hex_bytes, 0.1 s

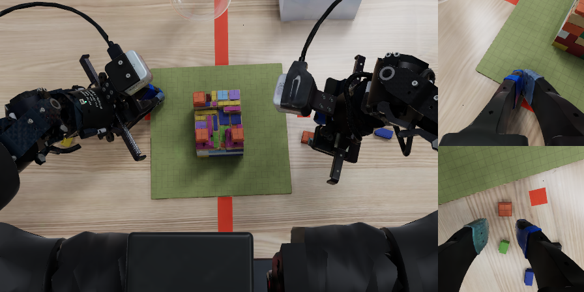R 119 806 264, -29 95 7, 26 1 97, 25. L -97 836 328, 68 61 40, 50 0 -87, 0. Camera 849, -1 96 29, 100 1 0

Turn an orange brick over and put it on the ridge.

804802809800800800B8D800800800800800800FFF
